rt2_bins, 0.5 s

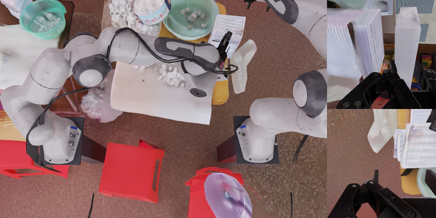R 448 -417 341, -1 0 -100, 17 99 0, 74. L 387 -318 226, 86 -46 -22, 19 -11 98, 31. Camera -246 -28 1251, 28 0 -96, -1 -100 0

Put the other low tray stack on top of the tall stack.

0 128 128 128 128 128 128 41 127 132 149 127 127 130 255
